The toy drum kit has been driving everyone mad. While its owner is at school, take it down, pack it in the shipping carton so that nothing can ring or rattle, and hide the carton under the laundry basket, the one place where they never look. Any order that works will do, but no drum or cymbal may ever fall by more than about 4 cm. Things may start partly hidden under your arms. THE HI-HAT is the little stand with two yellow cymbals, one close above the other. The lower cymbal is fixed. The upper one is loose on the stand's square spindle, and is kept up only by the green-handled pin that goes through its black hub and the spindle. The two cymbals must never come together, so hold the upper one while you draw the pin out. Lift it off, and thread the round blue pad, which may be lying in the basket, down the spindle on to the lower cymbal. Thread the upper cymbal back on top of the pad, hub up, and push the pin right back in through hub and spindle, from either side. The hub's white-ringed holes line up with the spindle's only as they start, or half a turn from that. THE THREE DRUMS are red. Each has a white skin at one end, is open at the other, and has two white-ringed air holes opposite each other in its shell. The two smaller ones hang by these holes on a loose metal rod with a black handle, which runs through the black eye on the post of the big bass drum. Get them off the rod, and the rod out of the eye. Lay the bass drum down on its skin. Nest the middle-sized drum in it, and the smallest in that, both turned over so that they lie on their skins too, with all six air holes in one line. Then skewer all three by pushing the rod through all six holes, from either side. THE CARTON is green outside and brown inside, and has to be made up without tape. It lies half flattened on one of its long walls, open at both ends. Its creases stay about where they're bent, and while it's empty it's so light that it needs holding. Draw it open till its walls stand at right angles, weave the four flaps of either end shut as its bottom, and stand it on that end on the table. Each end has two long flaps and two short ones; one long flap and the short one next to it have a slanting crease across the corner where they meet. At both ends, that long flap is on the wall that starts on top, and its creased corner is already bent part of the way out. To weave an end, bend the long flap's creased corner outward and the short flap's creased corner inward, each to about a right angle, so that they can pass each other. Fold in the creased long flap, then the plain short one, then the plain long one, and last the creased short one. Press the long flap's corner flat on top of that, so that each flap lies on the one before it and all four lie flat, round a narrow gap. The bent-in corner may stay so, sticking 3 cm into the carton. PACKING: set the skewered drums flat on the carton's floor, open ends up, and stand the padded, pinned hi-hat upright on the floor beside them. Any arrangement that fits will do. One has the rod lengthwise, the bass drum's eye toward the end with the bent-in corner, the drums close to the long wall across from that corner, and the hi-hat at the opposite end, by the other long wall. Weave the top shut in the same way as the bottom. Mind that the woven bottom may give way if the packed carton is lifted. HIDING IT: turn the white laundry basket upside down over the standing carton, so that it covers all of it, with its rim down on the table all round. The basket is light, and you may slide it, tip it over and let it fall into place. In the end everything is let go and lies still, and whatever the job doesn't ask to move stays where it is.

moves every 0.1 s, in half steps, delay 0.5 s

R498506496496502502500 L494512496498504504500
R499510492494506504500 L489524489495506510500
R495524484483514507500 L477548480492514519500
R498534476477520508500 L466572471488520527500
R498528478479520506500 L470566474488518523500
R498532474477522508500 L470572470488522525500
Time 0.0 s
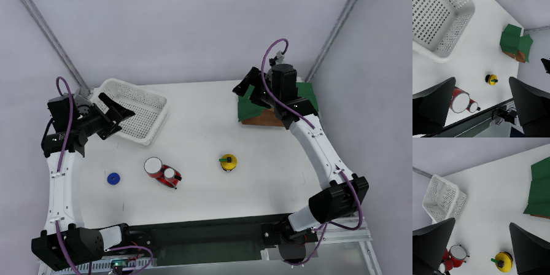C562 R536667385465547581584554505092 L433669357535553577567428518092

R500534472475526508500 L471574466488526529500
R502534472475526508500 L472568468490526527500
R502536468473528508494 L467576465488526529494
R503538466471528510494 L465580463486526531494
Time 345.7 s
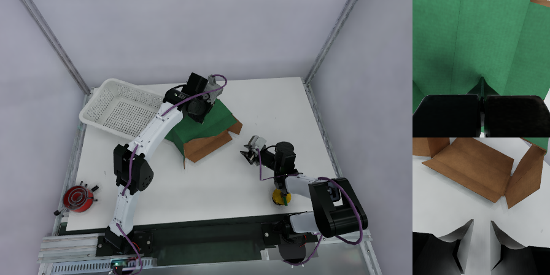C562 R538721353426525562557474578030 L499704380539582542573500432000

R516464469550526452500 L466574473475502516500
R501468482548528452492 L466574473475502516500
R492470495548528452495 L466574473475502516500
R473464516548530454492 L466574473475502516500
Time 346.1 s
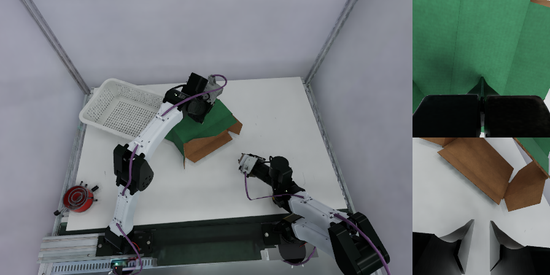C562 R534717341429527566546447571026 L499704380539582542573500432000

R455450533551530460495 L466574473475502516500
R460418545549528484500 L466574473475502516500
R444392548554526496500 L466574473475502516500
R435384541556522500500 L466574473475502516500
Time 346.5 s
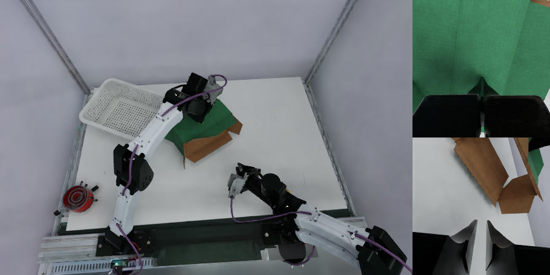C562 R529715331434529569529425560017 L499704380539582542573500432000

R439394535548520504500 L466574473475502516500
R430406529544516497495 L466574473475502516500
R434406529544518495495 L466574473475502516500
R442410528540518501500 L466574473475502516500
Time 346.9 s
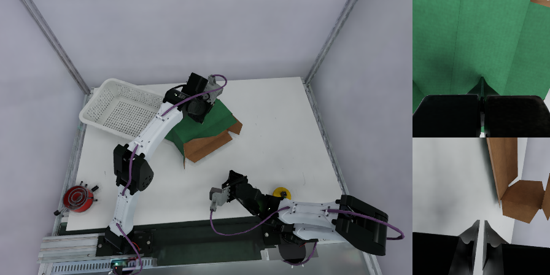C562 R523723329447543573501414551011 L499704380539582542573500432000

R432418521540516497496 L466574473475502516500
R432422519543516491500 L466574473475502516500
R442424518536516497500 L466574473475502516500
R435424515539514495500 L466574473475502516500
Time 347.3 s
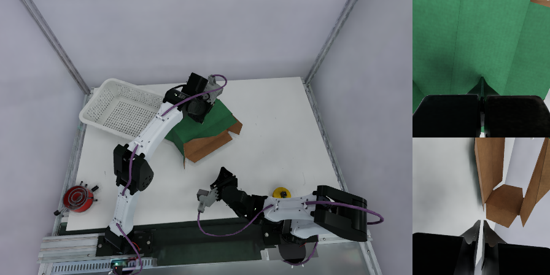C562 R514718331452537580489408537005 L499704380539582542573500432000

R443424514537516495500 L466574473475502516500
R445428514534516497500 L466574473475502516500
R447434512532514496500 L466574473475502516500
R461436511530514498500 L466574473475502516500
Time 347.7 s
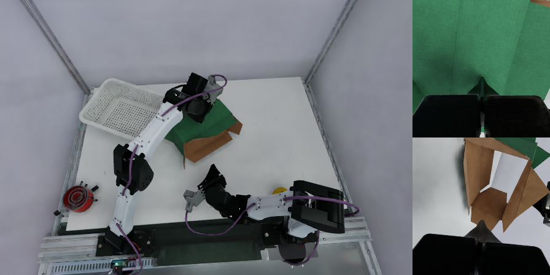C562 R503716332457533584476406524000 L499704380539582542573500432000

R463436511528514502500 L466574473475502516500
R467438508526514506500 L466574473475502516500
R473440508523514510500 L466574473475502516500
R477442506521514512500 L466574473475502516500
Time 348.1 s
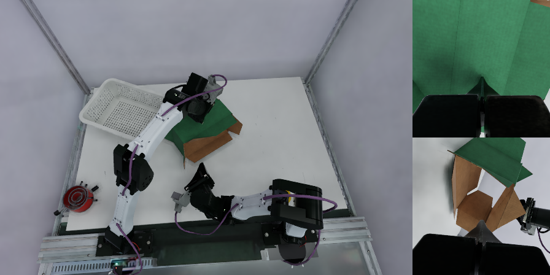C562 R493713333460529587464408514000 L499704380539582542573500432000

R483446507517512513500 L466574473475502516500
R486446505517512513500 L466574473475502516500
R484448505517512515500 L466574473475502516500
R482450505517512513500 L466574473475502516500
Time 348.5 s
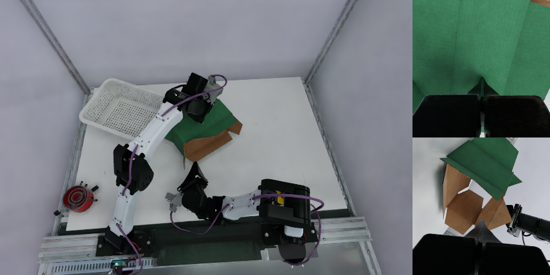C562 R488712333462525589455411506000 L499704380539582542573500432000

R486452505515512515500 L466574473475502516500
R494452506513512517500 L466574473475502516500
R498450506512514521500 L466574473475502516500
R498452504512514523500 L466574473475502516500
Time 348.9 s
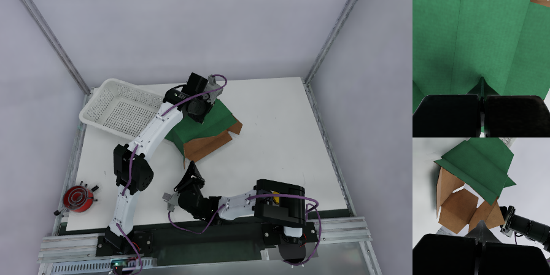C562 R485710334463524590450413503000 L499704380539582542573500432000

R500452504510512523500 L466574473475502516500
R500454504510512523500 L466574473475502516500
R500454504510512523500 L466574473475502516500
R500454504510512523500 L466574473475502516500
